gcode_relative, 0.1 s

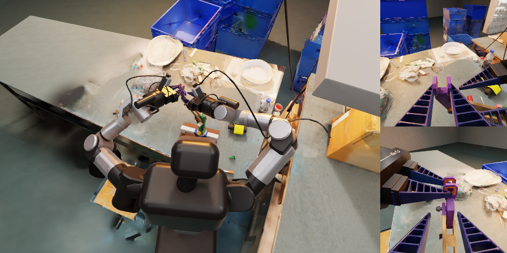R 511 47 333, 59 76 -28, 79 -61 1, 48. L 543 77 360, 75 -60 -27, -62 -79 2, 28. Camera -172 -22 1221, 49 3 -87, 8 -100 1

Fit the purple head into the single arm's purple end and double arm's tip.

T1 G91 G1 X2.1 Y1.8 Z-0.4 A0.0 B0.0 C0.0 S49.0
T2 G91 G1 X0.0 Y0.0 Z0.0 A0.0 B0.0 C0.0 S0.0
